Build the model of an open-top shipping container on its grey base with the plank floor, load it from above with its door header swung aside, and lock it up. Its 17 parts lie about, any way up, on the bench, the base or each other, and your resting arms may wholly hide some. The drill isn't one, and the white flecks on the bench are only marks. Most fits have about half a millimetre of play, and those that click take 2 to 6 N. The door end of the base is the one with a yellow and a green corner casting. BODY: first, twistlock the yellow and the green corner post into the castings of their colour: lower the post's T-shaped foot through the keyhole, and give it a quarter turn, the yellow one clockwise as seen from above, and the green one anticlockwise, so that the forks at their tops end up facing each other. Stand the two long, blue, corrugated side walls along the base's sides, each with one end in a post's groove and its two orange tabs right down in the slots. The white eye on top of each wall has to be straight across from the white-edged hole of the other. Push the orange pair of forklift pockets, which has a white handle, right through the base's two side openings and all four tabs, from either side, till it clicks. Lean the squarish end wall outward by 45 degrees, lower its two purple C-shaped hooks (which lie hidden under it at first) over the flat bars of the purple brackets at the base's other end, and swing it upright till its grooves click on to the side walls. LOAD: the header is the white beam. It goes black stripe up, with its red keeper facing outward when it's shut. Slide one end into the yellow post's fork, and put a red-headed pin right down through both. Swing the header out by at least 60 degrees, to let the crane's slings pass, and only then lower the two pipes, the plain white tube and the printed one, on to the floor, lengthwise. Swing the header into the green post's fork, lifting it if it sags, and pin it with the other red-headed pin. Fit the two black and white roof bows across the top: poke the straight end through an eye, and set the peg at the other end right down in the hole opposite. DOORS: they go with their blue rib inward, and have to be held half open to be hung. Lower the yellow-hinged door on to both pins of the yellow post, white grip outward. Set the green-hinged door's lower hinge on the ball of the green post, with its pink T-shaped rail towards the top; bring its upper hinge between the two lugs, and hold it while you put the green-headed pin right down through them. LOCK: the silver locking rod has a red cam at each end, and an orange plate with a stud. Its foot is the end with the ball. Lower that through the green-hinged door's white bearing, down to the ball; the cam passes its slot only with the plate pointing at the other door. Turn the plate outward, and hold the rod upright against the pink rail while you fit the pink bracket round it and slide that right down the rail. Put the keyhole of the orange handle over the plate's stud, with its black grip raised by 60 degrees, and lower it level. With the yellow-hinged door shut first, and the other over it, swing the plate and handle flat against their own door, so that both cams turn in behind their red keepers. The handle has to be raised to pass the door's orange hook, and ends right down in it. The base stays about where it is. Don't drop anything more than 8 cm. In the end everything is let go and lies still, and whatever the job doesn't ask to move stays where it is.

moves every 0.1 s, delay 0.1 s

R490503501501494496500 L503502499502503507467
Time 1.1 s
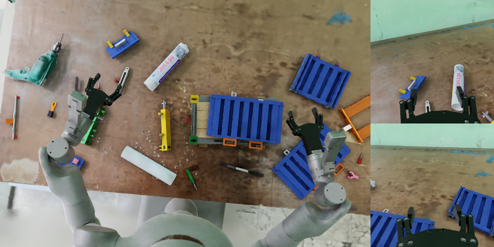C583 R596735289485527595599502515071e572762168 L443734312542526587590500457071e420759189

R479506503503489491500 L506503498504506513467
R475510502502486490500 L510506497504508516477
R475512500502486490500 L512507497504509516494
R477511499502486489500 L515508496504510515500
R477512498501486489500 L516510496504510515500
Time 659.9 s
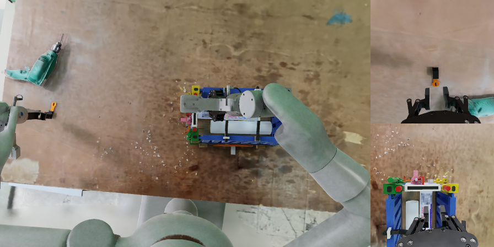C583 R518719289461591514495483598020e601662223 L372772290504598518402500521023e376691203

hold
hold
hold
hold
hold
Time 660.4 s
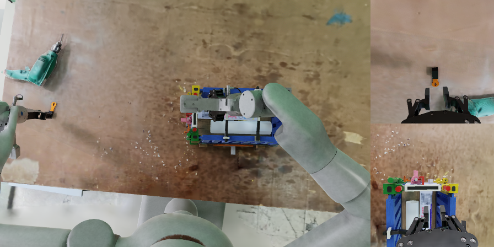C583 R519719289461591514495483598020e601661223 L372772290504598518402500521023e376691204

hold
hold
hold
L500509501500501500500
L499519503499502500500
L499525501
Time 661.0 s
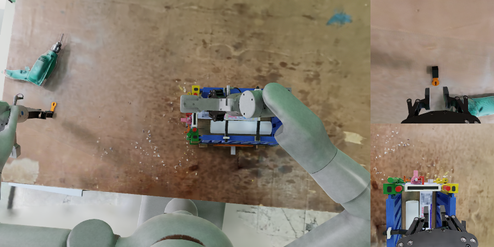C583 R519719289461591514495483598020e601661223 L372775292504598518403499523023e376692204

L501523501
L500515500
L500512499
L500512499
L500512499
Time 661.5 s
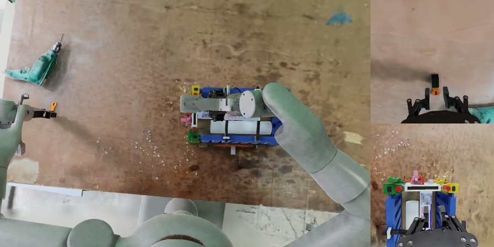C583 R519719289461591514495483598020e601661223 L373782293504598518403500523023e376696207

L500511499
L499509499
L499508498
L499508498
L500507498
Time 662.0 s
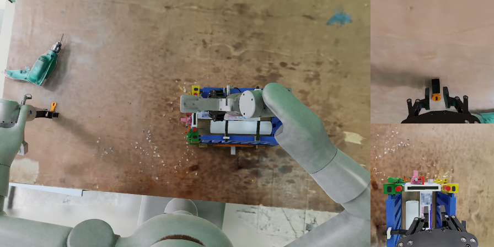C583 R519719289461591514495483598020e601661223 L373786294504598518403500523023e377697208

L500505498
L499503498499500501491
L499503497499500501491
L499502498500500500493
L500502498
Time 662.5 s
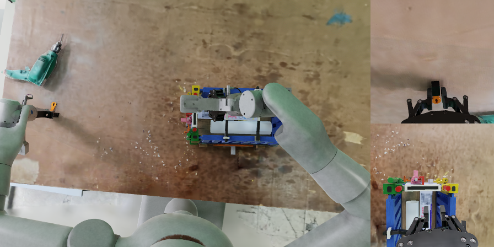C583 R519719289461591514495483598020e601661223 L373787294504598518403500523015e377698209

L499501498
hold
hold
L500501499500500500485
L500502500500500500485
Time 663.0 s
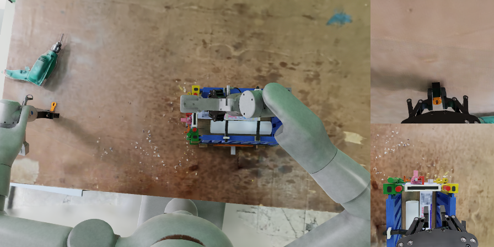C583 R519719289461591514495483598020e601661223 L373787293504598518403500523013e377697209

L500502500500500500487
L500501500500500500487
L500501500499500500487
hold
hold
hold
